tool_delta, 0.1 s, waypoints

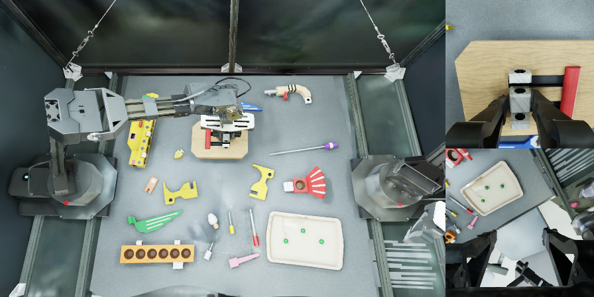R 372 511 -24, -19 95 -23, 81 1 -59, 60. L 8 768 297, -2 100 1, -100 -2 2, 22. Camera 828, 0 95 32, 100 0 0

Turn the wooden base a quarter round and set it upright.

R500500501500500500500 L506498466500500510478
